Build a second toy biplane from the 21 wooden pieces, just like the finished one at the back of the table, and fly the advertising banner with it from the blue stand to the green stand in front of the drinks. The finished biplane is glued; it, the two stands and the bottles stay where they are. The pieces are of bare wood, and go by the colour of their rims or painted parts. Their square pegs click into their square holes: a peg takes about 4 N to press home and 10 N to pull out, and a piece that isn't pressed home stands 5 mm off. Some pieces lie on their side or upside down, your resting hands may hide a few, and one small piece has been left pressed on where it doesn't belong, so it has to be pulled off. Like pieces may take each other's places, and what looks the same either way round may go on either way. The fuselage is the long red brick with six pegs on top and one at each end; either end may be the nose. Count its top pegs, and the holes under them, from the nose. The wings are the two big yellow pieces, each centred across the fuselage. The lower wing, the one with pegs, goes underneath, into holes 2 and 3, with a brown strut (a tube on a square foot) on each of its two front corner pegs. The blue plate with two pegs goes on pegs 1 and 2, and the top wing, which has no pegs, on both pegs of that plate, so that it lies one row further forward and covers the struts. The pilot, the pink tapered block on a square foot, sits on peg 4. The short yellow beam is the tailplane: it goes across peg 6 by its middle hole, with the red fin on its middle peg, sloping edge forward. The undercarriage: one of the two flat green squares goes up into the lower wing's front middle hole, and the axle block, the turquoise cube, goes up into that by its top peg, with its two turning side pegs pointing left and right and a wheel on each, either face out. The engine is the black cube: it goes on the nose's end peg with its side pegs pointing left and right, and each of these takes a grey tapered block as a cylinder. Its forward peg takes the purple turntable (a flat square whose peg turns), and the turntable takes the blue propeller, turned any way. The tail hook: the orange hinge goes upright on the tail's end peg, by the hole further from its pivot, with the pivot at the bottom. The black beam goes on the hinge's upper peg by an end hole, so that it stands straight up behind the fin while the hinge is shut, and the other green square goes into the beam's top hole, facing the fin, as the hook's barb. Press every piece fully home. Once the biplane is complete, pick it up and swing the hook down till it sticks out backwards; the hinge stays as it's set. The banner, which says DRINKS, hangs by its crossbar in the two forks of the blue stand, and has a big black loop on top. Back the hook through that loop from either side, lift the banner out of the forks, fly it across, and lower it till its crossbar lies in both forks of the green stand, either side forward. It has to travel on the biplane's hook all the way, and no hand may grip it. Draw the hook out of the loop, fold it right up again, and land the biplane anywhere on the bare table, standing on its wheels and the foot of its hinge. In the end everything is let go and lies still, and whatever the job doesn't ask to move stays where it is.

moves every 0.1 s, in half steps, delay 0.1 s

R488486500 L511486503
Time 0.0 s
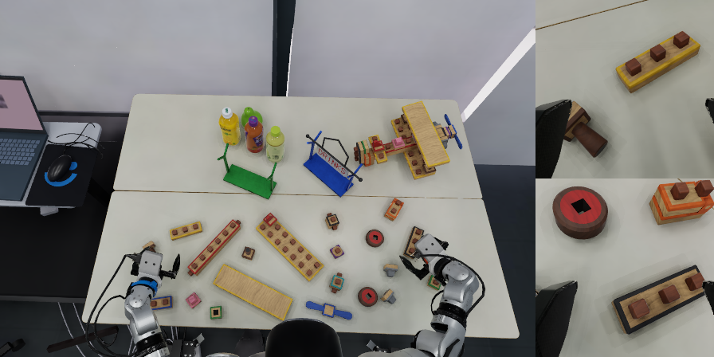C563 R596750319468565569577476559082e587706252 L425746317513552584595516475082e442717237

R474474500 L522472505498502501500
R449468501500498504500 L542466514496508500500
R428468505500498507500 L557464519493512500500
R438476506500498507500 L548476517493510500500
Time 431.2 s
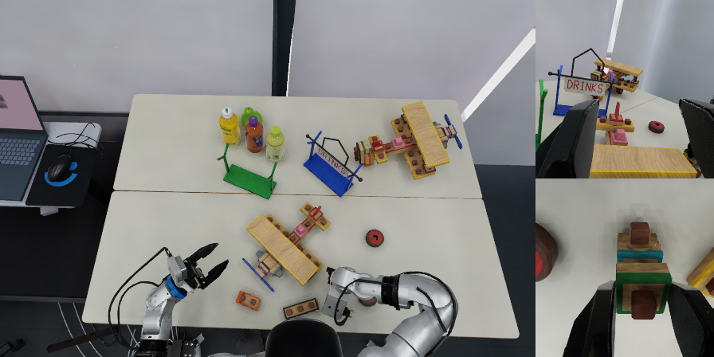C563 R549754295502599512407498536031e581684274 L475704305582483555552481416049e437708232

R498504501
R499504503
hold
hold
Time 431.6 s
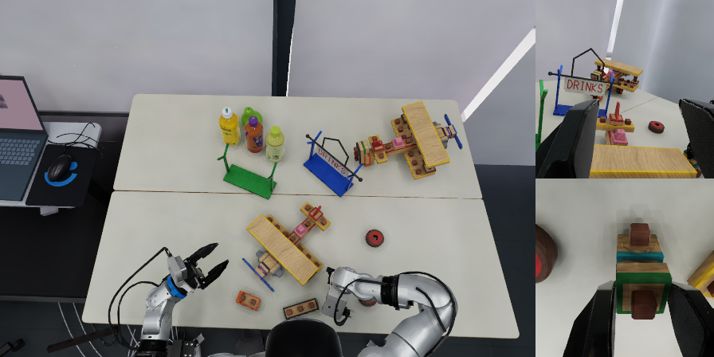C563 R549755295503599512407498537031e581685274 L475704305582483555552481416049e437708232

hold
R499506498
R501510497
R502514496497500499490
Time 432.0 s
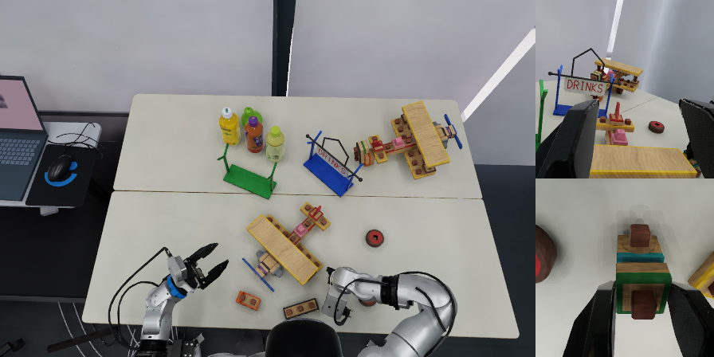C563 R549755295503599512407498536031e581685274 L475704305582483555552481416049e437708232

R504516491
R504514491
R503510493
R503512493
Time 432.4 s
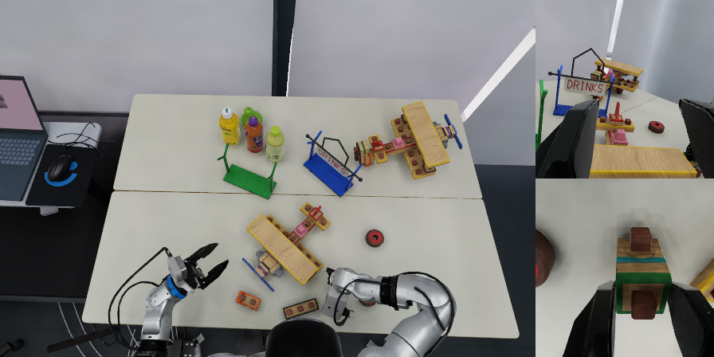C563 R549756295503599512407498536031e581686274 L475704305582483555552481416049e437708232

R503512493
R502512492
R502512492
R502512492
R502512492
R502510492
R502510492
R502512492
R503512489492502503490
R505512485490502504490
R505512485491502501490
R503512486491502496490
R503512486494502494490
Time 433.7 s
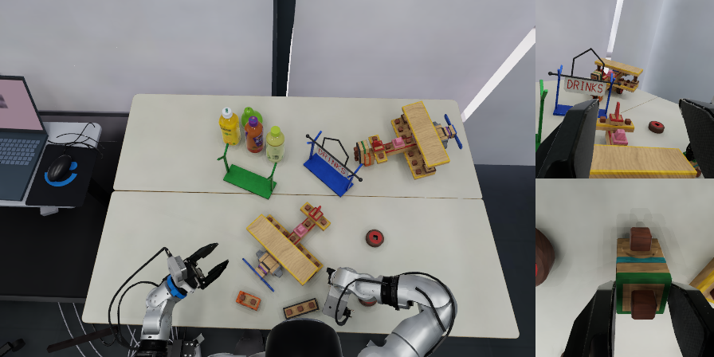C563 R549756295502599512406498535031e581685274 L475704305582483555552481416049e437708232

R506512487496504493490
R504512488501502497490
R504512488502502499490
R504512488499500503490
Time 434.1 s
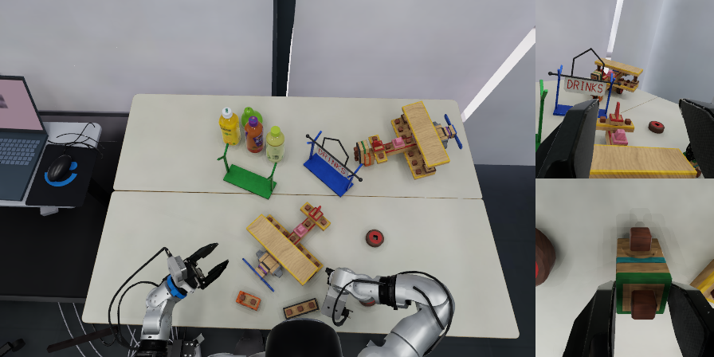C563 R549756295504599513407499536031e581686274 L475704305582483555552481416049e437708232

R504512488499502506490
R504512488494502506490
R503512489491502505490
R503512486488500503490
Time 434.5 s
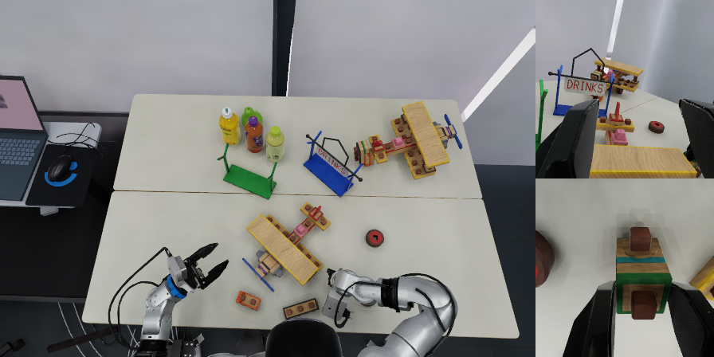C563 R549756295502599515407496536031e581686273 L475704305582483555552481416049e437708232

R503512486487502501490
R503512486492502498490
R505514485495504496490
R505514485495502496490
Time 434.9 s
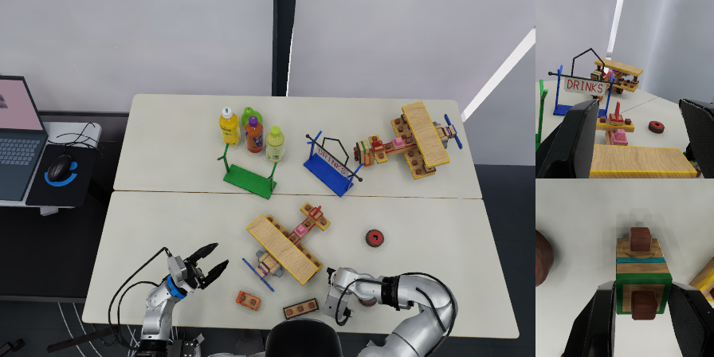C563 R549756295501599512407497536031e581685273 L475704305582483555552481416049e437708232

R505512485493502497490
R503512486494500499490
R503512486494500499490
R503512486494500499490
R503512486494500499490
R503512486494500499490
R503512486494500499490
R504512483491500501490
R506512482488500503490
R505512481486500500490
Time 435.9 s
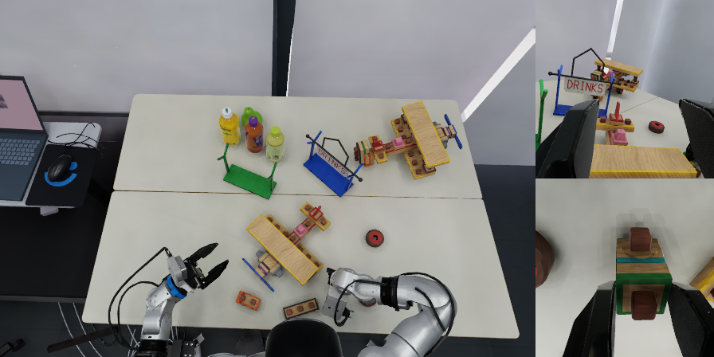C563 R549756295502599513407497536031e581686274 L475704305582483555552481416049e437708232

R506512482487502494490
R506512482492504491490
R506512482497504492490
R504512483502502496490
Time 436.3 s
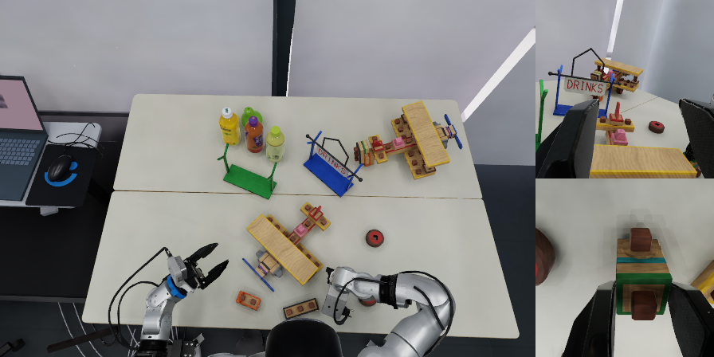C563 R549756295503599511407499536031e581686274 L475704305582483555552481416049e437708232

R505512485503500498490
R505512485502500503490
R508512486497500507490
R505512485493500507490
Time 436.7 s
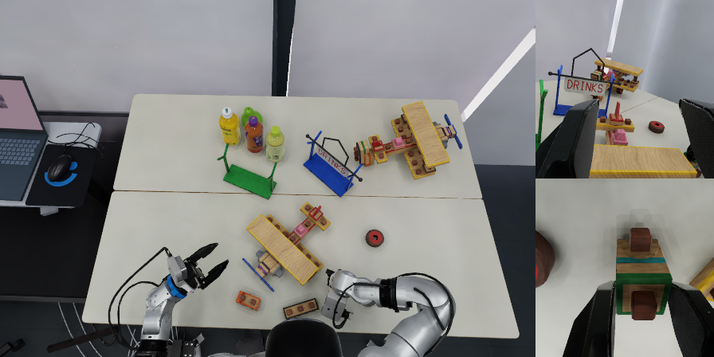C563 R549756295503599516407497536031e581686274 L475704305582483555552481416049e437708232

R505512485488500507490
R503512486485502502490
R504512483481502500490
R506514482487502494490
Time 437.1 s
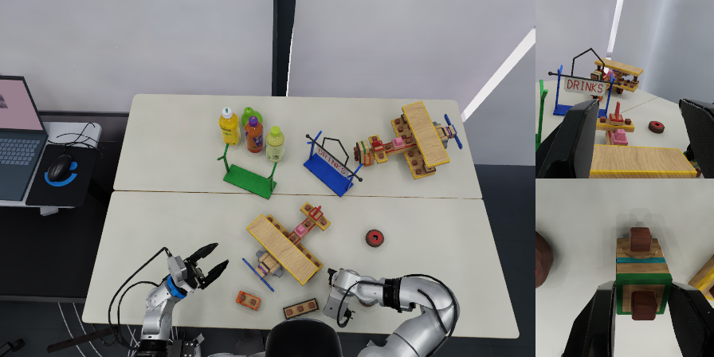C563 R549756295500599514407495536031e582685273 L475704305582483555552481416049e437708232

R505514481493502493490
R505514481496502493490
R506514482495502496490
R506512482493502500490
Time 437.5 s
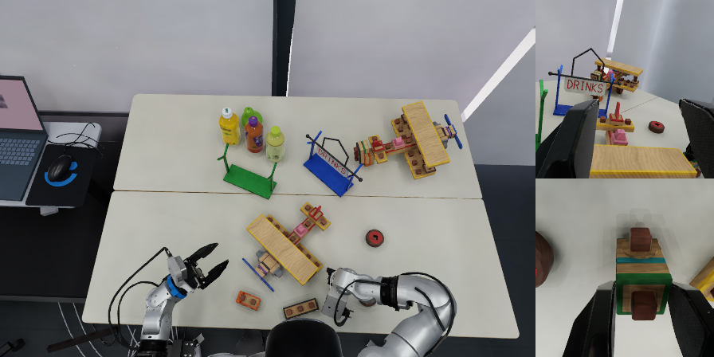C563 R549756295502599513407497537031e581686274 L475704305582483555552481416049e437708232

R506514482493500500490
R506514482492500498490
R506514482492502498490
R506512482492502498490
R505512481492500498490
R506512482488500500490
R506512482483500503490
R506512482485500498490
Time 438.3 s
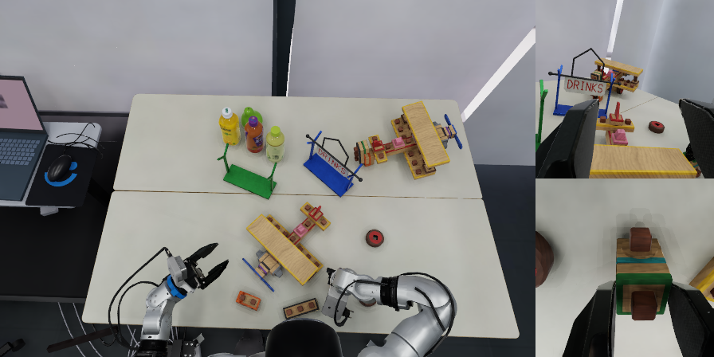C563 R549756295502599513407497536031e581686274 L475704305582483555552481416049e437708232

R506512480486502490490
R505512481494502487490
R506512482501502490490
R507512484505502497490
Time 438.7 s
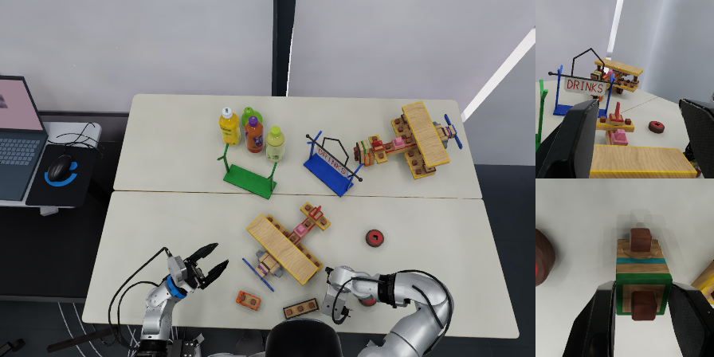C563 R549756295504599510407500536031e580686275 L475704305582483555552481416049e437708232

R507512484506500501490
R507514484501500506490
R507512484497500511490
R507512484490502511490
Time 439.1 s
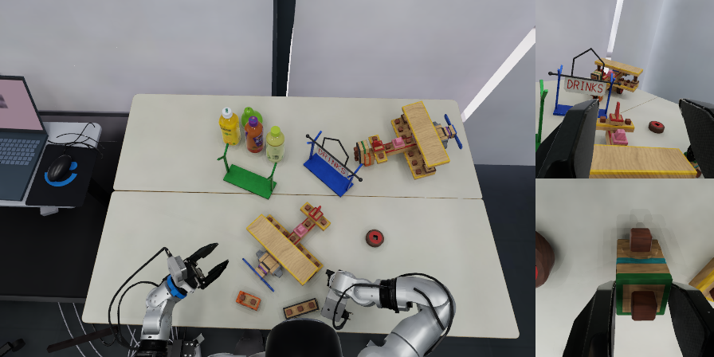C563 R549756295503599516407497536031e581686274 L475704305582483555552481416049e437708232

R504512483484502508490
R504514483479502501490
R505512481476502496490
R505514481486502492490
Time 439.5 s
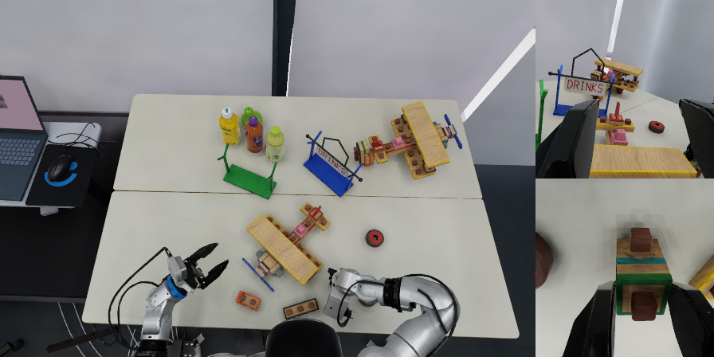C563 R549756295499599513407494536031e582685273 L475704305582483555552481416049e437708232

R505516478495502491490
R504514479
R505514481
R506514482492500498490
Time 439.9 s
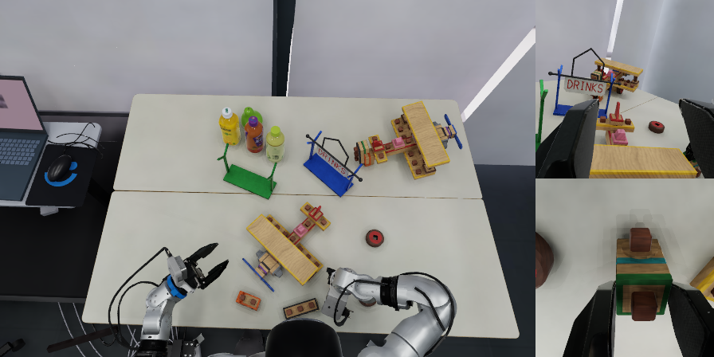C563 R549756295502599513407497537031e581686274 L475704305582483555552481416049e437708232

R505514481492500498490
R506514480492500498490
R505514481492500498490
R506514482492500498490
R507514481492500498490
R506512480487500501490
R505512478480500505490
R506512480482500497490
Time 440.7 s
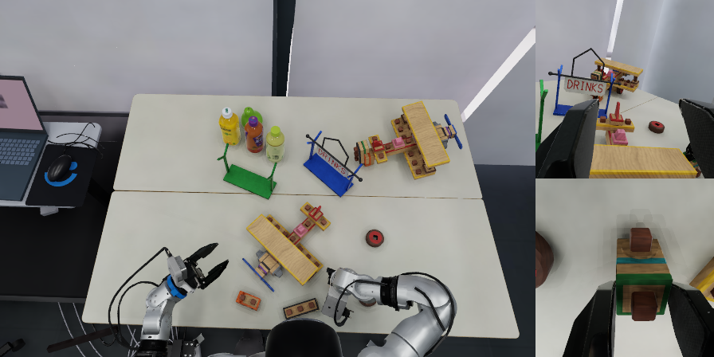C563 R549756295502599513407497537031e581685274 L475704305582483555552481416049e437708232

R505514478484502489490
R504514479493502485490
R505512481502502487490
R507512481509500495490
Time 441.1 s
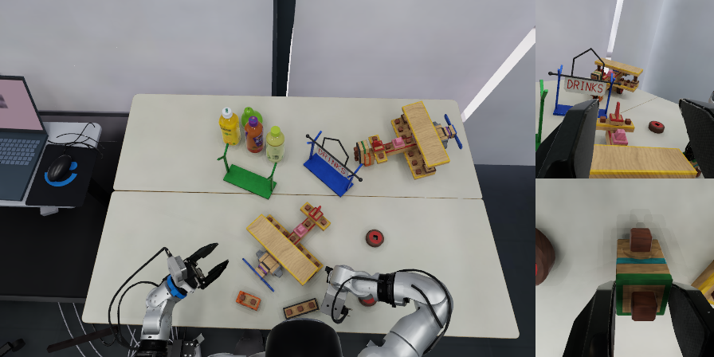C563 R549756295505599510407501537031e580686275 L475704305582483555552481416049e437708232

R507514481510500501490
R508514483504500510490
R508514483497500514490
R506514482487500513490
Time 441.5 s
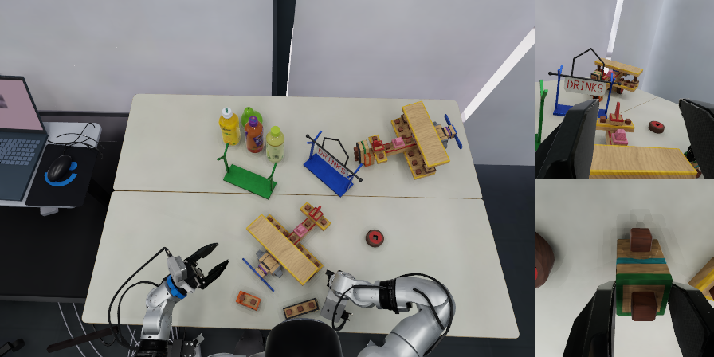C563 R549756295502598518407496536031e581686274 L475704305582483555552481416049e437708232

R504512483480500510490
R505514481475502501490
R504514479474502495490
R505514478485502491490
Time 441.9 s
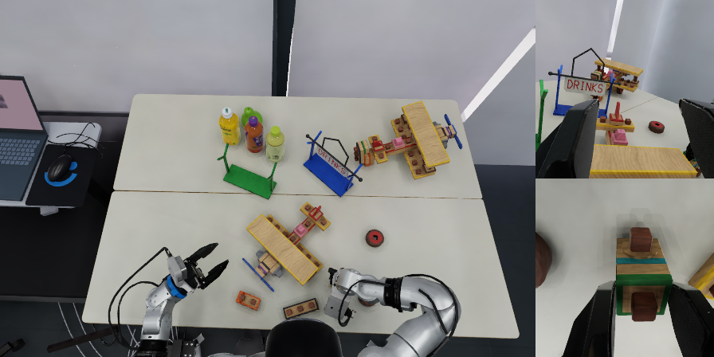C563 R549756295498599514407493536031e582685272 L475704305582483555552481416049e437708232

R506516475495502491490
R506514480499502494490
R506514480495500496490
R505514481493500497490
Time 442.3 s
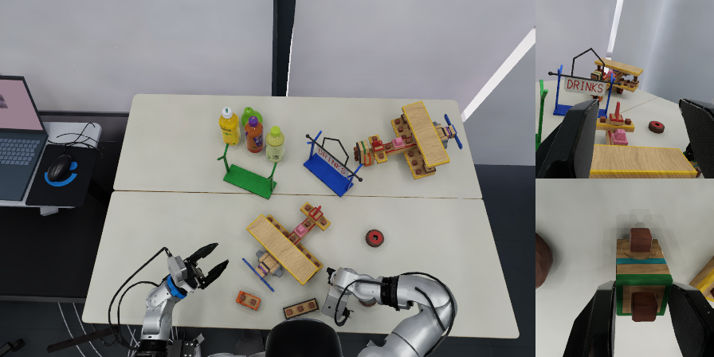C563 R549757295501599513407496537031e581685274 L475704305582483555552481416049e437708232

R506514480492500498490
R506514480492500498490
R506514480492500498490
R506514480491500496490
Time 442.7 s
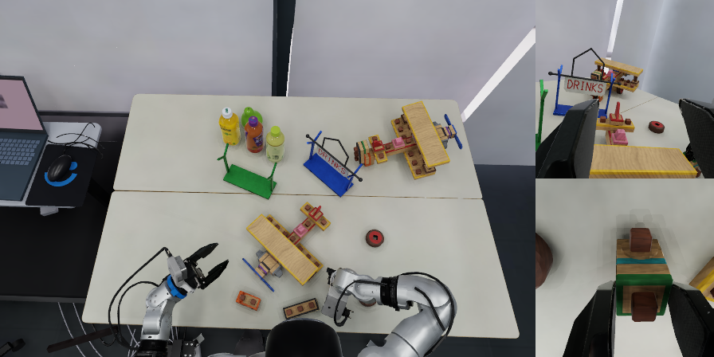C563 R549757295501599513407496537031e581685274 L475704305582483555552481416049e437708232

R506514480491500496490
R504508488494500499490
R501502497498500501490
R501484494 L504502500
R505468490 L509502499504502502500
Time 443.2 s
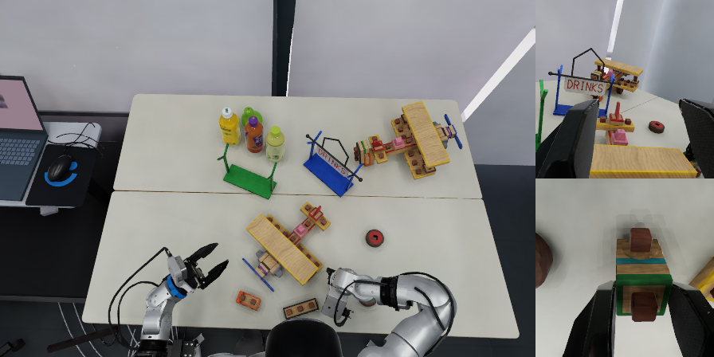C563 R549757295501599513407496537031e581685274 L475704305582483555552481416049e437708232

R502444487494504506490 L518506503506508506500
R496430486491508515490 L521508508509512506500
R488436481482512525490 L521514511507512507500
R480444479478514533490 L519518507507514507500
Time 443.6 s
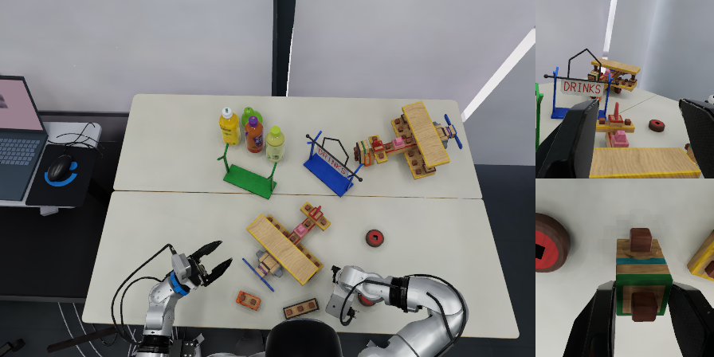C563 R551749294500599512408495539031e584680271 L477704306584484552550485415049e437709235

R472454482475516536490 L517520504507512507500
R472456489476518538490 L515520502507512507500
R465460493478518540490 L515520498507512507500
R465462496478518540490 L517520497507512507500
